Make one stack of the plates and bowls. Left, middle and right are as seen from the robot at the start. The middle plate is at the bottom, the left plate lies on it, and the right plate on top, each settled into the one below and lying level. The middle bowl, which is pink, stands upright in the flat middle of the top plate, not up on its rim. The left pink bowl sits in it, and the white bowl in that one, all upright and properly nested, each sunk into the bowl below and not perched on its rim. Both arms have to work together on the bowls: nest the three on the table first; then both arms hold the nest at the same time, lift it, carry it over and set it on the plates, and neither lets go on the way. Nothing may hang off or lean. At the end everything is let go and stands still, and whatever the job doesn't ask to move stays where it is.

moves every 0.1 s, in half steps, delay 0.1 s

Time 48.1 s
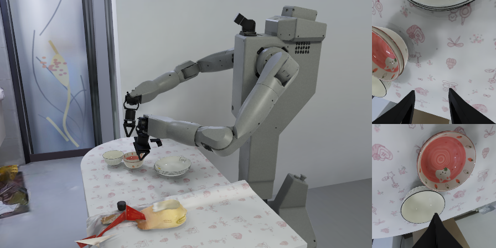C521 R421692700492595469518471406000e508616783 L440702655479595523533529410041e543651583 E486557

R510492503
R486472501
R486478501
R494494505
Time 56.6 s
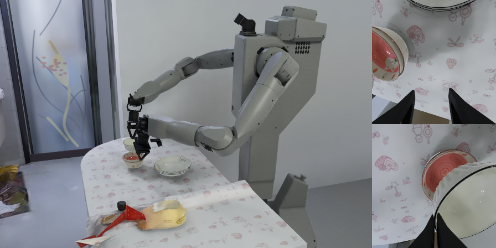C521 R424694703494596471522473406003e507611785 L440702655479595523533529410041e543651583 E486557

R500496500
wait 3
R496516496
R493536493
R494558497504500498498
R501570488
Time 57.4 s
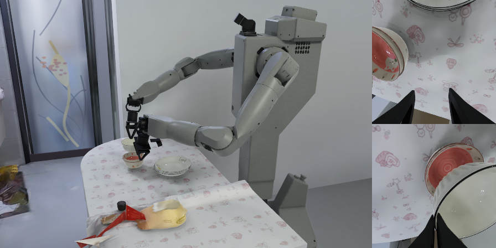C521 R421696704492595471521473406003e507612784 L440702655479595523533529410041e543651583 E486557

R511570487
R511564493
R508548499
R504534502
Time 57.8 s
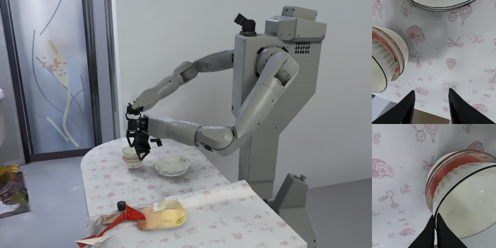C521 R423709702494596471521473406003e506617779 L440702655479595523533529410041e543651584 E486557

R500512498 L494500515
R500504500 L487500530
R502504500502500500514 L481500550
R502504500502500500513 L478498561
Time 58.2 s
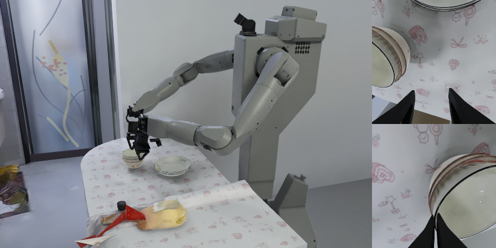C521 R423711703494596471521473406004e507618778 L439702658479595523534529410041e541651586 E486557

R502494504500500500511 L477496563502502500500
R505488508 L476496559
R505482512498498498528 L477502549
R503478514496498496528 L480510540
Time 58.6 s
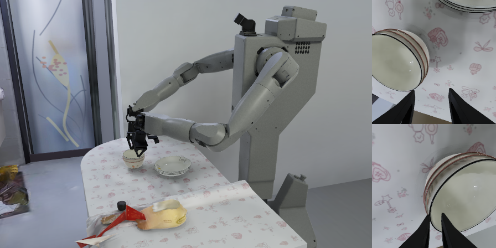C521 R423710701494595470521472406015e507618778 L436703668480595524533530410041e537650594 E486557

R500486516500500498516 L489518525
R499496512 L493522513
R504500504 L496512504
R506502503 L498504498
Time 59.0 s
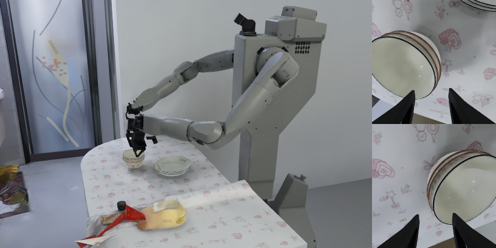C521 R422707703495595468521470407041e507617780 L433706674479595524533530410041e535650600 E486557

R504502502
R504502502
R504502502
hold
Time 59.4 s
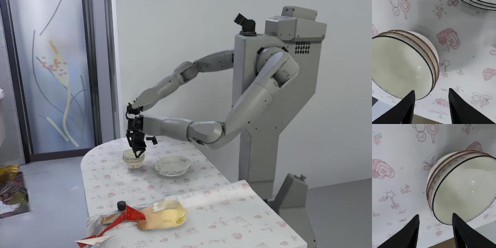C521 R422707703495595468521470407041e507617780 L433707674479595524533530410041e535650601 E486557

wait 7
L500510504500502502500
L500524504
R506516503 L501540508
R513536507 L499544510
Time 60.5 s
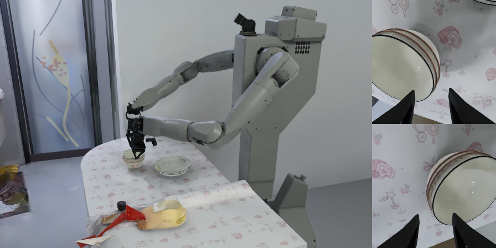C521 R422707703495595469521470407041e507617780 L431709674478594524532530410041e535650602 E486557

R508550499 L499544512
R508564495 L498540514
R505554489 L497528510
R504536479 L499518508
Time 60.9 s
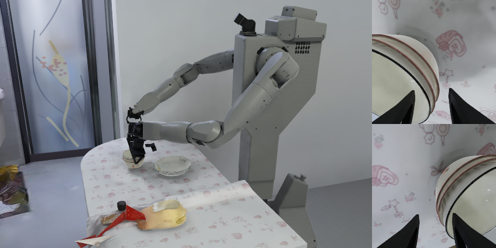C521 R423716704495595469521471407041e507620778 L431718676478595524532530410041e534651606 E486557

R499516488 L498506504
R496504498
R496498502500500500494 L502498500498500500494
R496496502500500502494 L502498500498500500494
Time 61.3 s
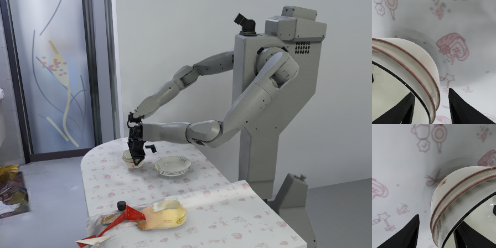C521 R424720701496595469522470407040e507622775 L430720677478595524532530410040e534651607 E486557

R494496503500500502489 L502498502500500500489
R496498502500500500489 L500496502500500500489
R498498500500500500489 L500496500500500500489
R498498502500500500489 L500496502500500500489
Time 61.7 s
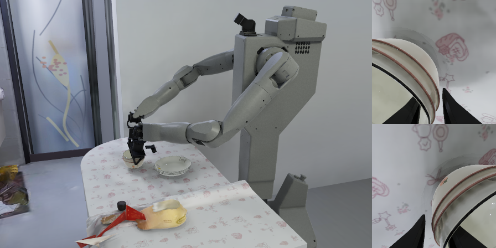C521 R424720702495595468522470407025e507622775 L430720676478595524532530410024e534651607 E486557

R498498502500500500489 L500498500500500500489
R498498504500500500491 L500498500500500500491
R500498504500500500492 L500498498500500500492
R500498502500500500495 L500496498500500500495
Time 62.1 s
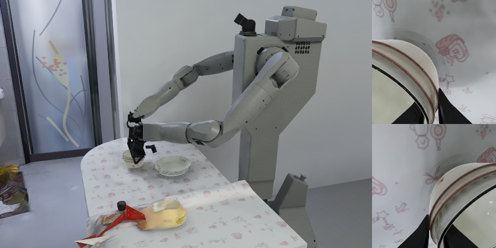C521 R424720701495595468522470407016e507622775 L431720677479595523532529410015e534651607 E486557

R500496498500500500495 L500496500500500500495
R500496496500500500504 L500498500500500500504
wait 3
R500486500 L500486502
R500476500 L500476502
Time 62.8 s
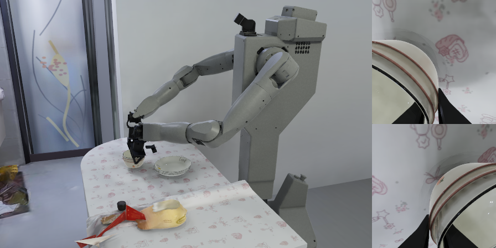C521 R423720701495595469522470407016e507622775 L431720677479595523532529410015e534652607 E486557

R510460497 L506460499
R516446496 L510444499
R523426491 L519424494
R533414486 L529414491
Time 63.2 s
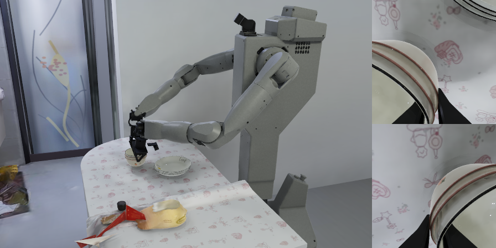C521 R427715701496596471521472406015e508620779 L435715677480596521532527409014e536652604 E486557

R548424483 L543424487
R557438484 L553438486
R572462480 L569460483504500500500
R584476477496500498500 L578474480
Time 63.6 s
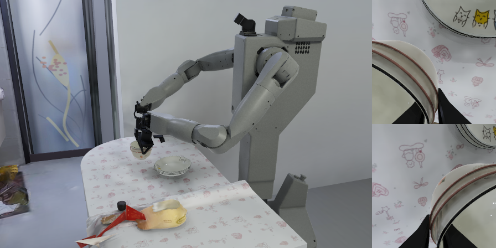C521 R437704699495595471521472406015e511615788 L444704674480596521532527409014e541654595 E486557

R592486476498500496500 L584486477
R594490474 L588490476504500498500
R594492472e531514527 L590494474
R594490472498498496500e533518525 L590492474
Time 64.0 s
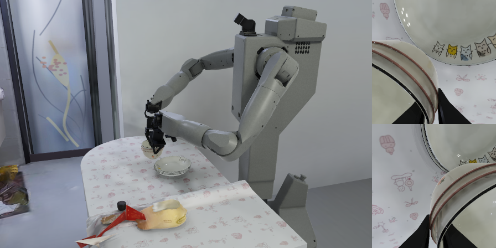C521 R453701695496596471521473406015e515615794 L461702670481595523533528410014e551657584 E486557

R594494474495498494500 L588492475
R594498476497498494500 L586494477502500498500
R578492480 L568490481
R565490483 L555488484
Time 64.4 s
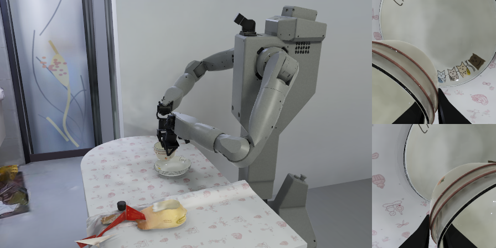C521 R471702690498596471520472406015e520618798 L479703666482596523533528410014e562659574 E486557

R545490487e519514510 L535488488
R533492490e517516506 L523488491
R517490490 L509490493
R512494495 L504490496
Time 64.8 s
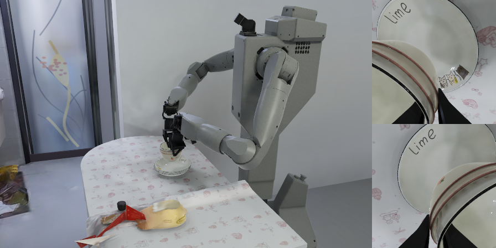C521 R478702688498596471520472406015e523621799 L486702664482596523533528410014e567659570 E486557

R506492497 L496488498
R504490498 L494486499
R504490498 L494486499
R504490498 L494486499
R504492498 L494488499
R504494498 L494490499
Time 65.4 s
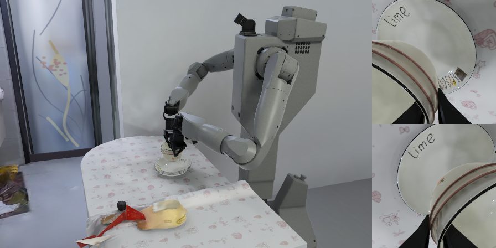C521 R479702688498596470520471406015e524621799 L487702664483596524533528410014e568659570 E486557

R504496498 L496492498
R502496498 L496492498
R502496498 L496492498
R502496498 L496494500
R504498500 L498496500
hold
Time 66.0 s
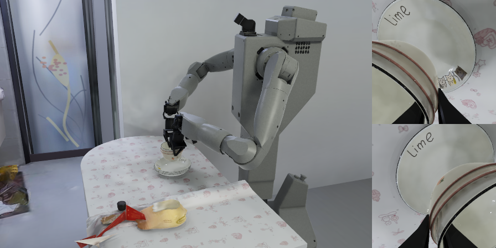C521 R479701688498595470521471407015e524621800 L486702663482596524533529410014e568659570 E486557

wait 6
R500496498
R500496498
hold
R504506498 L502506500
R508516497 L506516499
R508532497 L510534499
R508544495 L516550496
R508552499 L516556496
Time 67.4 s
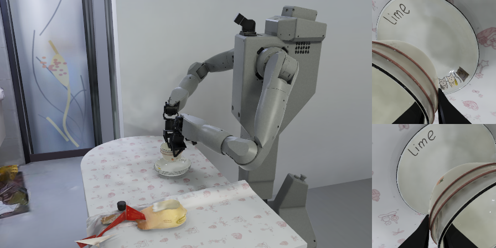C521 R479704688497595469521471407016e524622799 L486705664481595525533530410014e569659570 E486557

R502548498 L512552495
R498532498e509524489 L505536493
R496522500e509520493 L504524496
R500520502 L504518498
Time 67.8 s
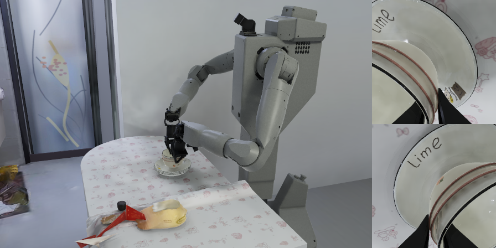C521 R480712688498595469520470407016e525626798 L488713663482595525533530410014e572661570 E486557

R498518504 L504518500
R494510505 L504514498
R494504503 L504508498
R494502503 L504506498
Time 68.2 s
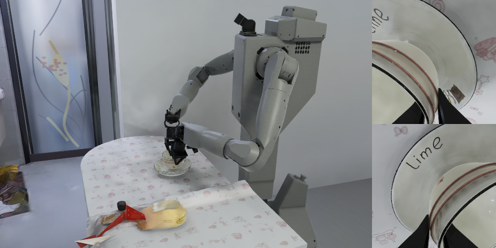C521 R480714687498595469521470407016e526627797 L488715663482595525533530410014e572661570 E486557

R494502503 L504506498
R494502503 L504504498
R494500503 L504504498
R494500505 L504504498
R496500504 L504502498
L504502498
L504502498
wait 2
R498498500500502500522 L502500500500500498523
R498498500500502500522 L502500500502500498523
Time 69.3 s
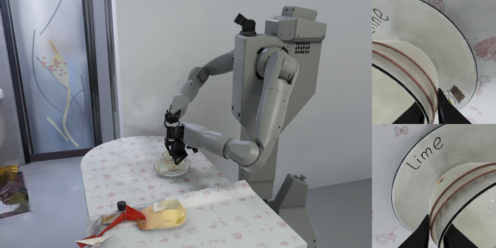C521 R480714688498595469521470407016e526627797 L488715663482595524533529410014e572661570 E486557

R498498502502500500515 L502498500500500498515
R498496502 L504494504
R496496500 L502492504
R498496500 L500494502
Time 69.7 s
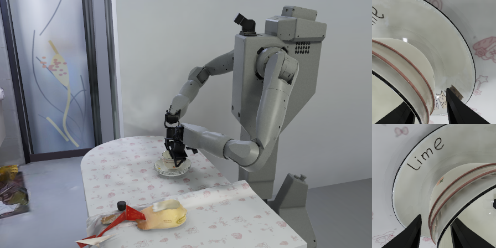C521 R480714688498595469520470407036e526627797 L487716662482595524534529410035e572661570 E486557

R500496498 L500496502
R500494498 L502496502
R500494498 L500494500
R501476506 L504476496
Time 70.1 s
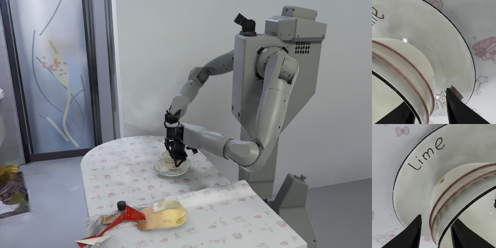C521 R480715688498595469520470407036e526627797 L487716662482595524534529410035e572661570 E486557

R501458512 L507458491
R502436520 L511434487
R493422533 L509424473
R488414541500502502535 L512422466500500502535
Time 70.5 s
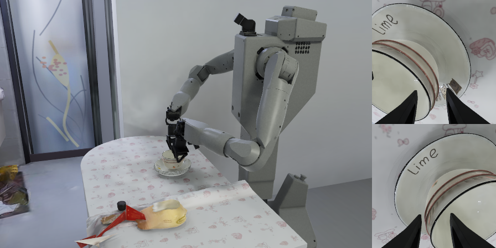C521 R483710688501595469521470407036e526626799 L490709663483595525533529410035e572660569 E486557

R491416543500502502535 L516424464500500502535
R494438537500500502522 L515444468500500500522
R495458529500500502505 L510462477500500500505
R498478516 L505482487
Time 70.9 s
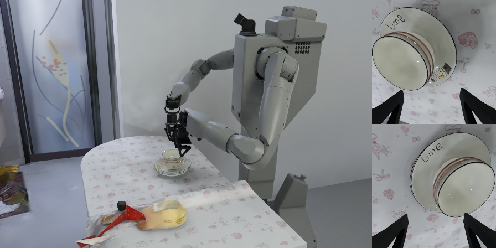C521 R481694696499595469520470407069e529617806 L492694656482595526533530410069e573655561 E486557

R499488506 L503494494
R500494502
R500496502
R500496502
R500496502
R500496500
R500496500
R502496500
R502496500
hold
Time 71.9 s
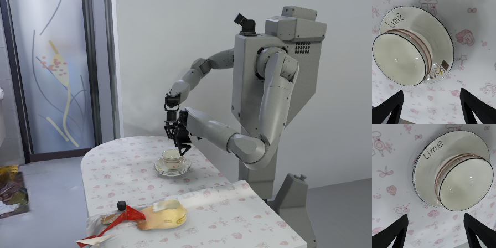C521 R480692696499595469521470407070e529616808 L492692655482595525533530410069e573654560 E486557

hold
hold
hold
hold
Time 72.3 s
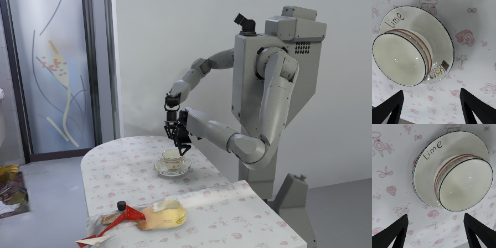C521 R481692696499595469521470407070e529616808 L492692655482595525533530410069e573654560 E486557

hold
hold
hold
hold
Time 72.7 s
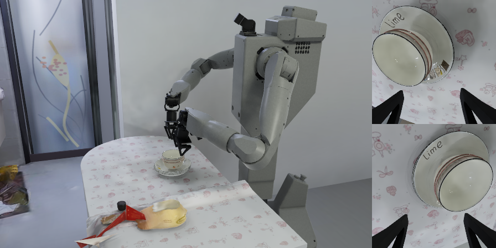C521 R481692696499595469521470407070e529616808 L492692655482595525533530410069e573654560 E486557

hold
hold
hold
hold
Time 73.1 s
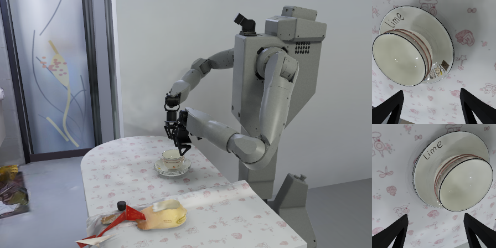C521 R481692696499595469521470407070e529616808 L492692655482595525533530410069e573654560 E486557

done
